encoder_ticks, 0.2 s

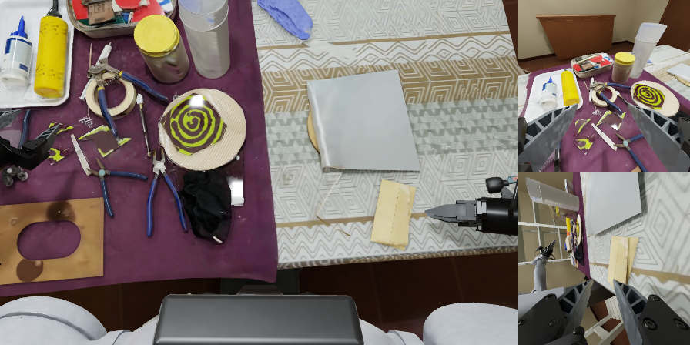R joints -73 -6 15 -72 89 33 71, 205 -343 75, 10 86 -49, -6 -49 -87, 31. L joints 139 -44 -133 -111 -39 28 -37, 351 403 183, 75 -30 -59, -36 -93 1, 78. Camera 102 1 845, 24 0 -97, 0 -100 0
1223,1978,2216,1227,3055,2425,2854,31,3629,1549,537,784,1604,2365,1631,78

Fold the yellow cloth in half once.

1226,1996,2218,1220,3052,2429,2862,32,3629,1549,537,784,1604,2365,1631,78
